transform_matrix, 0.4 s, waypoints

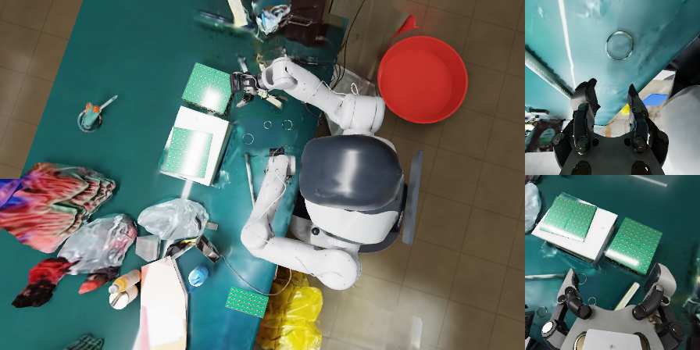R 455 -343 250, 78 21 -60, 27 -96 2, 121. L 202 -28 59, -3 14 -99, -98 -19 0, 50. Camera 263 71 1505, 2 -7 -100, -99 -17 0
right matrix: 0.570 0.273 0.775 0.455 0.180 -0.962 0.207 -0.343 0.802 0.021 -0.597 0.250; gripper: 0.121
left matrix: 0.184 -0.982 -0.031 0.202 -0.973 -0.186 0.139 -0.028 -0.143 0.005 -0.990 0.059; gripper: 0.050

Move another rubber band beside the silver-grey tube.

left matrix: 0.262 -0.965 0.006 0.232 -0.965 -0.262 -0.008 0.131 0.009 -0.003 -1.000 0.073; gripper: 0.041
